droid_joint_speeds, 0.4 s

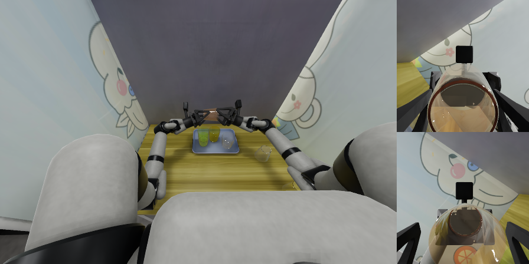R joints -13 26 -12 -89 72 41 -51, 579 -38 242, 32 92 22, 57 0 -82, 89. L joints -5 9 2 -94 51 55 -55, 577 15 236, 32 -92 21, -56 0 83, 63. Torso joints 630. Base. Camera 67 57 626, 70 1 -72, -1 -100 -2

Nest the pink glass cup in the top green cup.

[0.00, -0.01, 0.00, 0.01, 0.00, -0.01, 0.02, 0.47, 0.00, 0.00, 0.00, 0.00, 0.01, 0.00, -0.01, 0.76, 0.000, 0.000, 0.000, 0.000]
